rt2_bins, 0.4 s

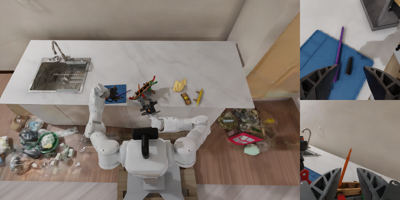R 477 25 215, 92 38 12, 34 -90 29, 26. L 576 260 64, 31 -45 -84, -85 -53 -3, 44. Camera -182 -29 1351, 48 1 -88, -2 -100 -2

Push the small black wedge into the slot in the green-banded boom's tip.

0 128 128 128 129 128 128 169 129 133 120 133 134 124 104
